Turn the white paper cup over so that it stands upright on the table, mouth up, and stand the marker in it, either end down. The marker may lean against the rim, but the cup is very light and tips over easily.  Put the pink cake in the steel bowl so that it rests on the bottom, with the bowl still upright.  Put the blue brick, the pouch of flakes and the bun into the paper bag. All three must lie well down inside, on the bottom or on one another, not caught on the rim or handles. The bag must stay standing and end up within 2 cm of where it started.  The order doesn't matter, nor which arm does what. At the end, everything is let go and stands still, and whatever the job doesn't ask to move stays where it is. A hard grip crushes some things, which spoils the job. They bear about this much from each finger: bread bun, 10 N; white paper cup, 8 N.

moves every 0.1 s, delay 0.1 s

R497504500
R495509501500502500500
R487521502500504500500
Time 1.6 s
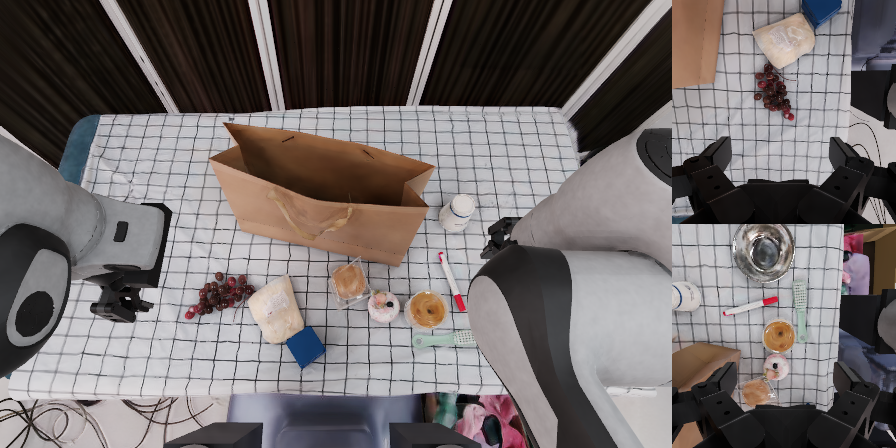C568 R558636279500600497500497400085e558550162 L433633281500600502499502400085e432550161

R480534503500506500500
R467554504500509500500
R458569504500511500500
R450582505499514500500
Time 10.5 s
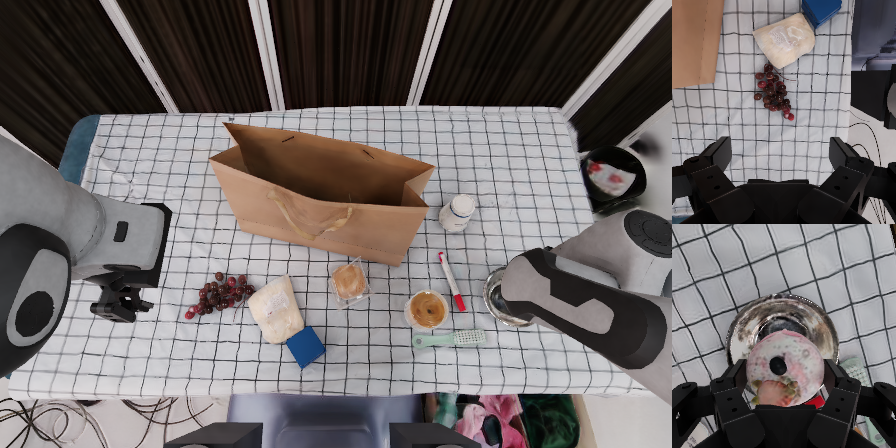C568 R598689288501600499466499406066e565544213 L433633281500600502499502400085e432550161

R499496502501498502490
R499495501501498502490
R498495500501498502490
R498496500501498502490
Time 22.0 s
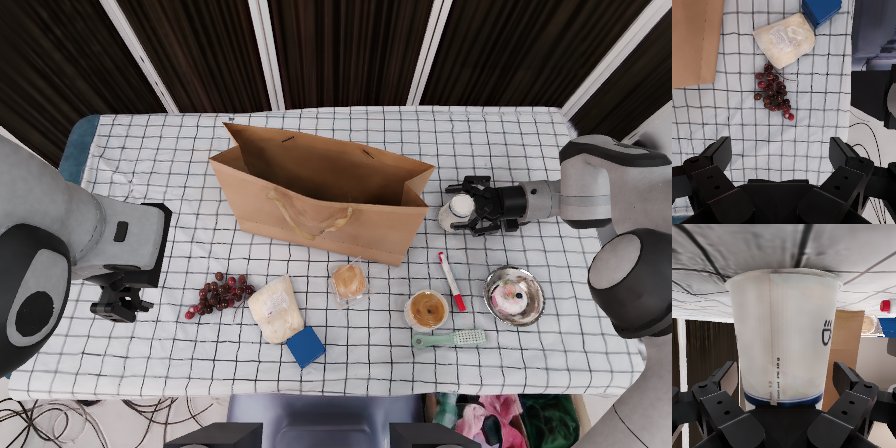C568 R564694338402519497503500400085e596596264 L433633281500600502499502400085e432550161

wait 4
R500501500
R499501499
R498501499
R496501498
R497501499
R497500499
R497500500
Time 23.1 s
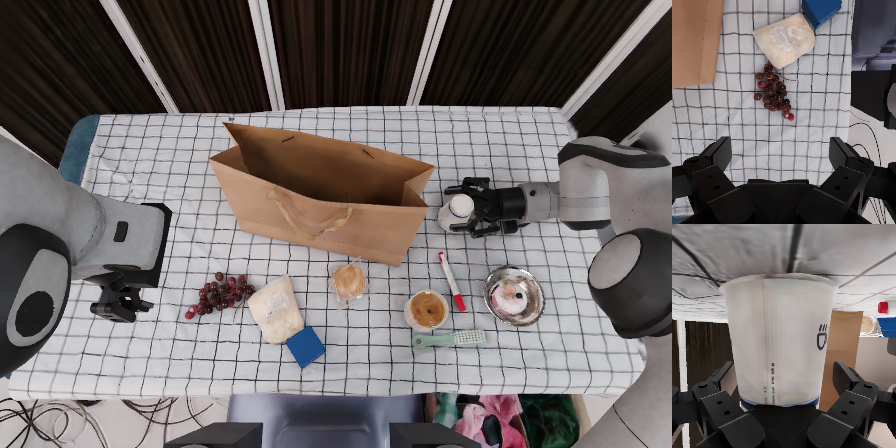C568 R564695338402519497503500400085e596596264 L433633281500600502499502400085e432550161

R497499500
R498499500
R498499500
R498499500
R498500500
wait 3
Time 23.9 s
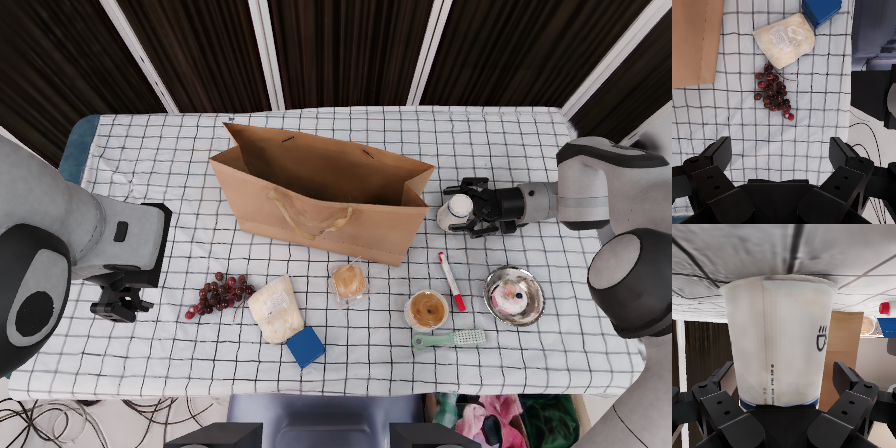C568 R563695338402519497503500400085e596595264 L433633281500600502499502400085e432550161

hold
R499499500
hold
R498500500
R497500500
R498500500
hold
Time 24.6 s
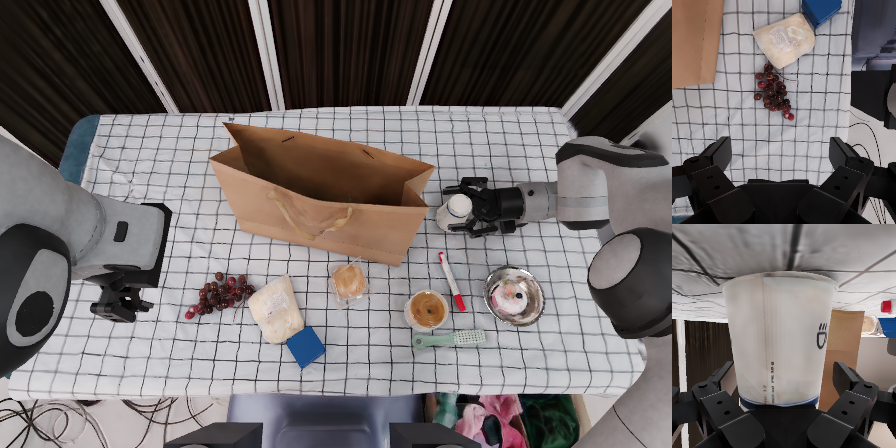C568 R563695338402519497503500400085e596595264 L433633281500600502499502400085e432550161

hold
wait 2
R502499502500500500494
R505498503500500500494
R505498503500500500470
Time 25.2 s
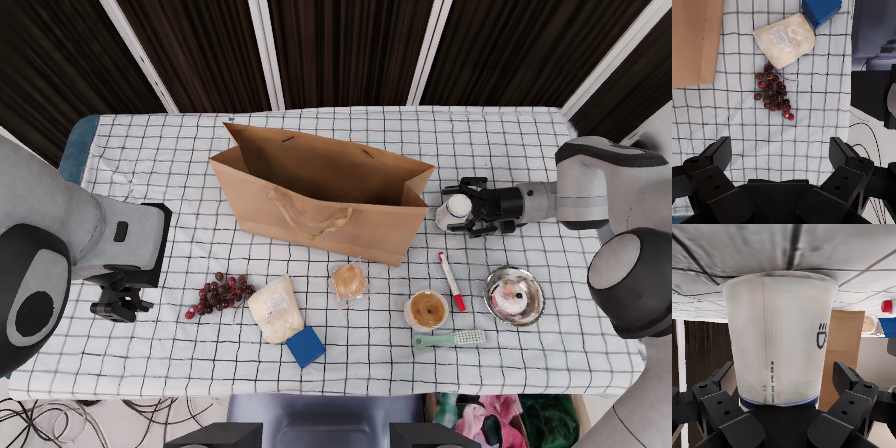C568 R563695338402519497503500400079e596595264 L433633281500600502499502400085e432550161

R505498503499500500476
R504499503499500500477
R504500502499500500491
R504500502
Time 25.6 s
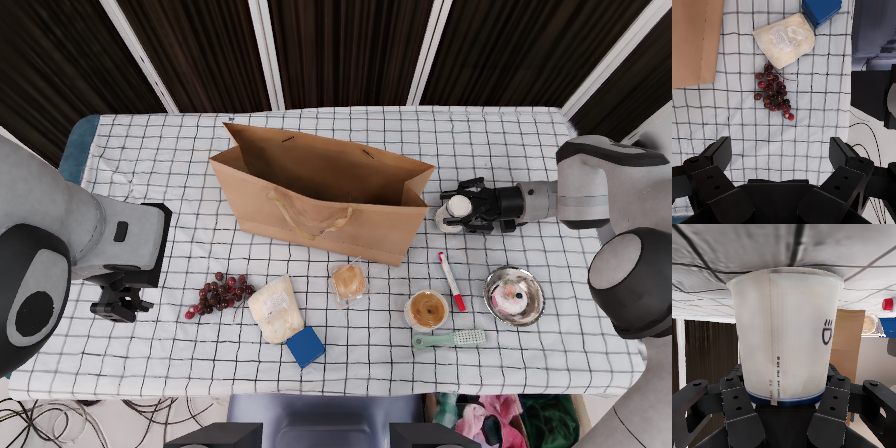C568 R563694338402519497503500400055e596595264 L433633281500600502499502400085e432550161

R504500502
R504500502
R504500502
R503501502
R502501501
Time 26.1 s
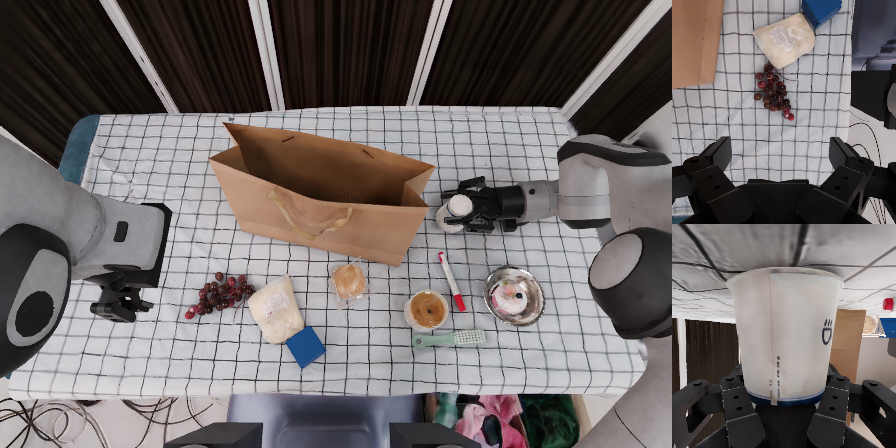C568 R564694338402519498502501400054e596595264 L433633281500600502499502400085e432550161

hold
R500502499
R500502499
R500499499
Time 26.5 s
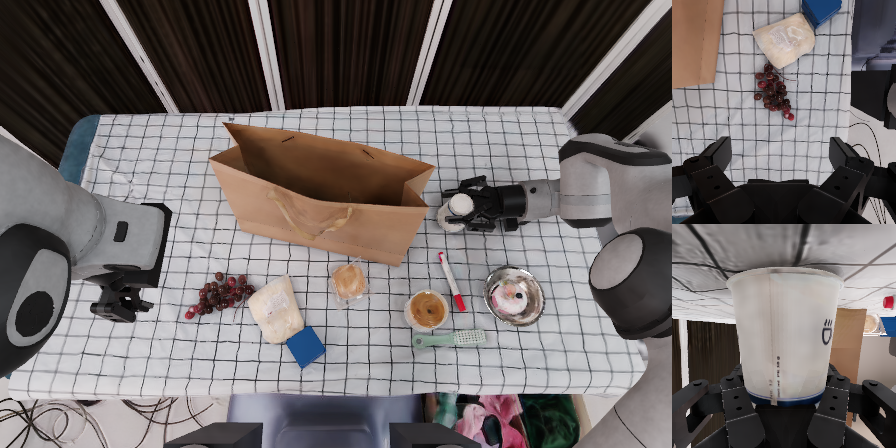C568 R564694339402519498502500400054e596595264 L433633281500600502499502400085e432550161

R500496499
R500489499497500500500
R499483499494501501500
R499476498485504501500
R499470498476507501500
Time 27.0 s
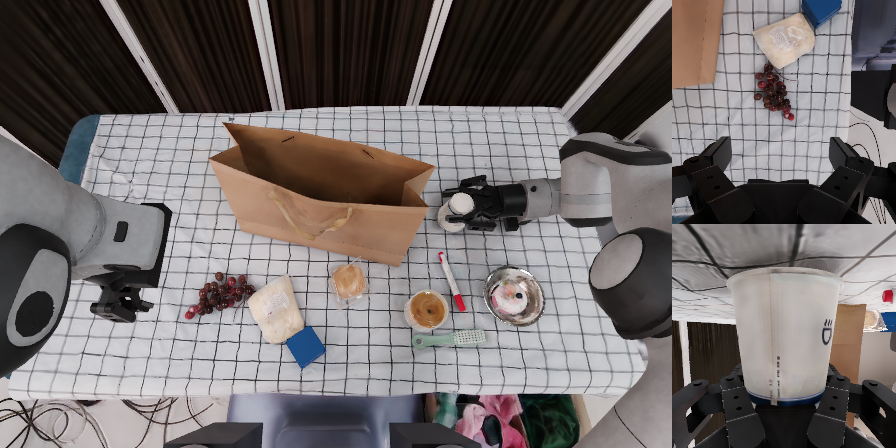C568 R564691339402518498500489401054e596593263 L433633281500600502499502400085e432550161

R498470497465511501500
R497472495457514501500
R495478493450516502500
R492484491447517503500
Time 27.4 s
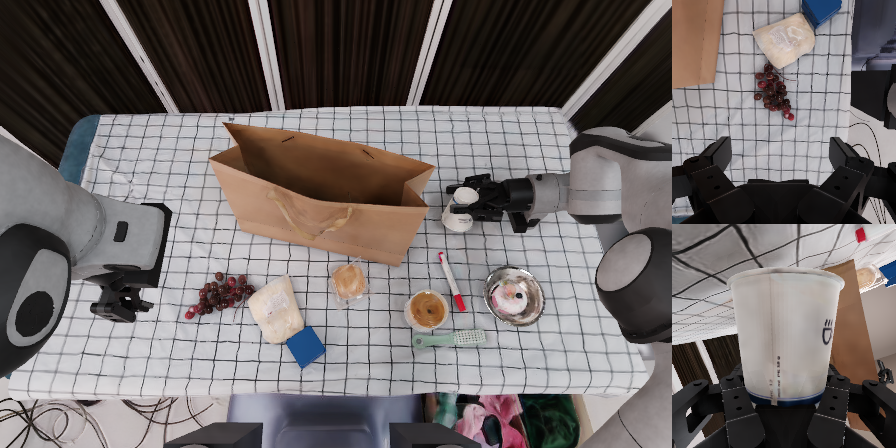C568 R565685341401517502490453412054e595590262 L433633281500600502499502400085e432550161

R491489491445517504500
R491492491444517504500
R492494492444516505500
R492495493445516505500
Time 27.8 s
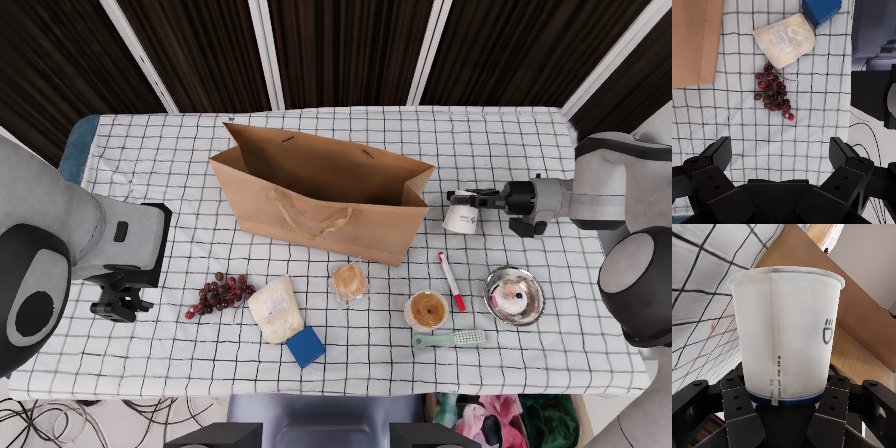C568 R564684340401514508484409463054e593587261 L433633281500600502499502400085e432550161

R493496494445516506500
R493496494445517506500
R493497494444517507500
R493498494444517508500
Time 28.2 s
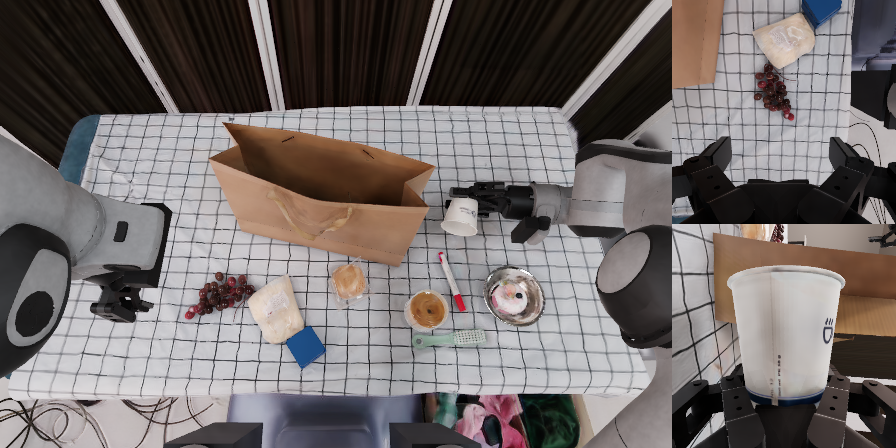C568 R563684339402513514489402515054e592585261 L433633281500600502499502400085e432550161

R493499494445516509500
R493501494446516510500
R493506494446515511500
R494510494445515512500
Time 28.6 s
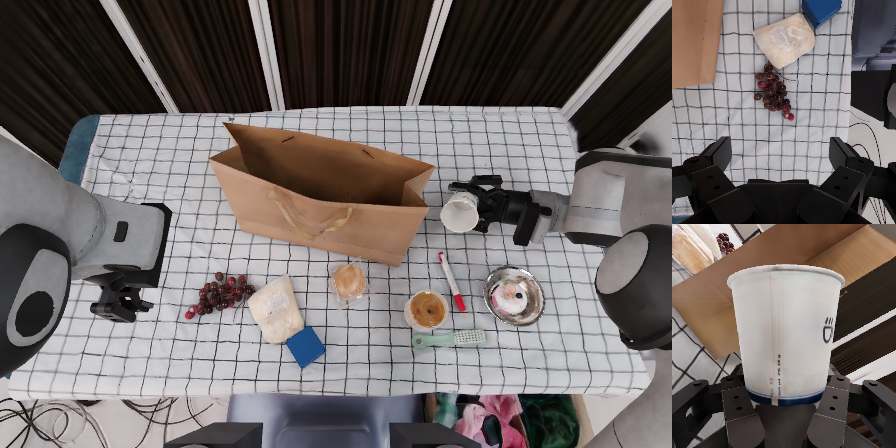C568 R563685339403511521506426567054e590583261 L433633281500600502499502400085e432550161

R494515494446515512500
R494519495447515513500
R494523495455513511500
R494526496462511510500
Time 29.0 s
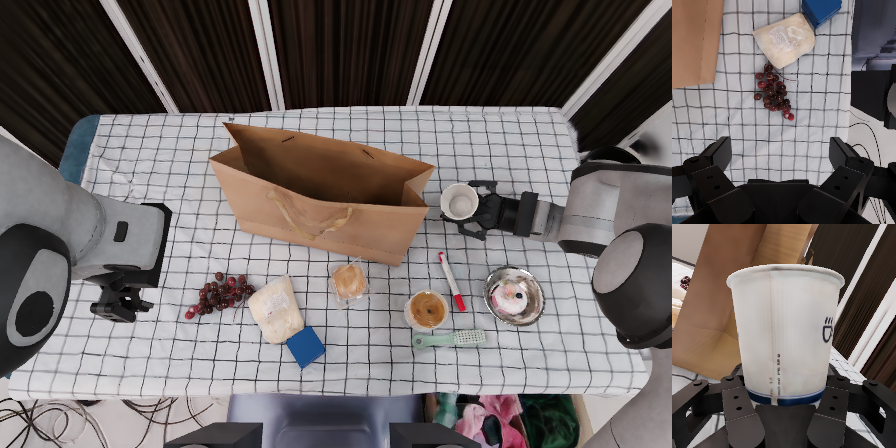C568 R562689338404511527524475594054e590584262 L433633281500600502499502400085e432550161

R495528497474508507500
R496529498482506504500
R497526498490504502500
R498522500495503500500
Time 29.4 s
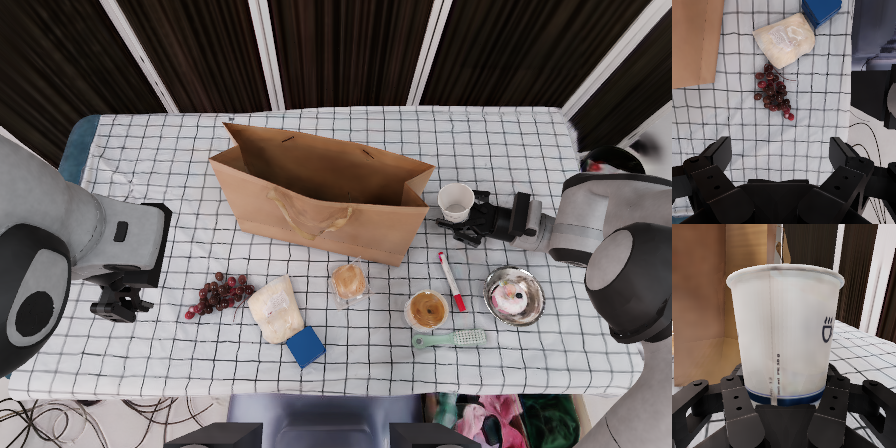C568 R561696337405511530530499595054e590587263 L433633281500600502499502400085e432550161

R499516502498502499500
R500512504
R500508504
R500506504
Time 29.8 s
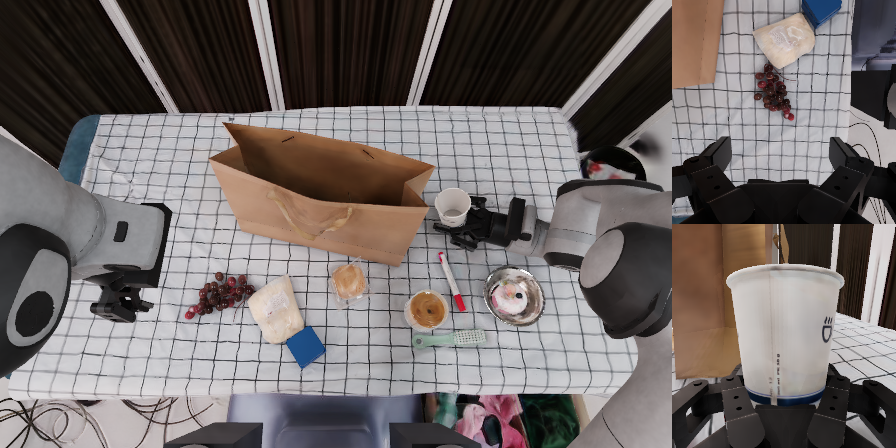C568 R561699337405511531531500595054e591589264 L433633281500600502499502400085e432550161

R499505504
R499505503
R499505503
R498505502
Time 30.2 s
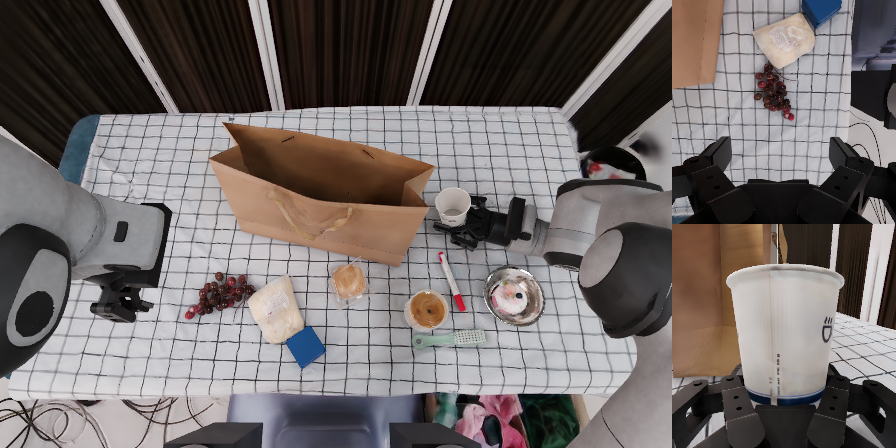C568 R561700337406512531531500595054e591589264 L433633281500600502499502400085e432550161

R498503501
R499502500
hold
hold
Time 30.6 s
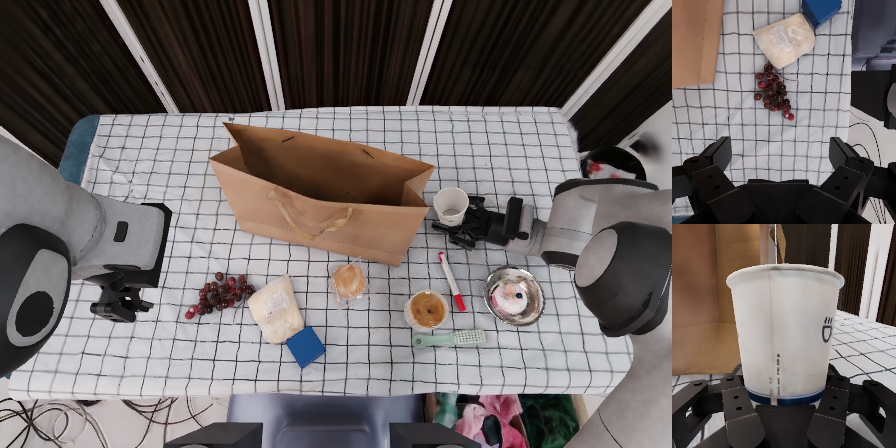C568 R561701338406513531532500595054e590590265 L433633281500600502499502400085e432550161

hold
hold
hold
hold
R500499500500500500528
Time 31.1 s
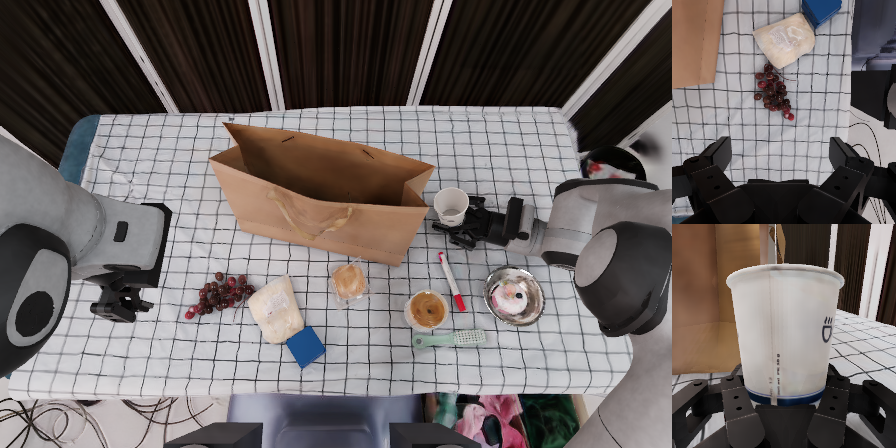C568 R561701338406513532532500595055e590590265 L433633281500600502499502400085e432550161

R500499500500500500528
R500499500500500500527
R500499500500500500515
hold
